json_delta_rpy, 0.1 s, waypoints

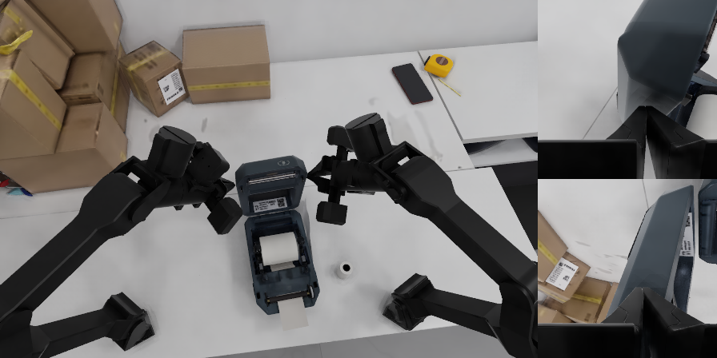R 253 -104 238, 42 56 -71, -91 22 -36, 0. L 235 68 250, 38 -59 -71, -84 -55 1, 0. Camera -81 3 851, 48 -2 -88, -6 -100 -1

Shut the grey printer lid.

{"right": {"position": {"x": -11.0, "y": 2.9, "z": 1.5}, "rotation": {"roll": 1.2, "pitch": 0.5, "yaw": 0.0}}, "left": {"position": {"x": -7.6, "y": -3.6, "z": 0.7}, "rotation": {"roll": -0.1, "pitch": 0.0, "yaw": -1.1}}}
